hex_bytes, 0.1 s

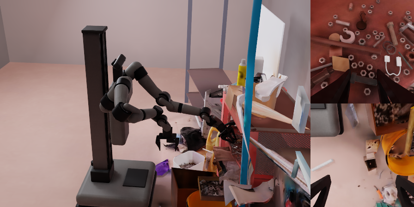R 74 1227 1949, 3 100 -2, 99 -3 -12, 89. L 496 1257 2097, 68 61 -40, -50 0 -86, 36. Camera 1273, 0 43 90, 100 0 0

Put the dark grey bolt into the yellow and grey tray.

80080080080080080002880080E8037ED7FF805FFF
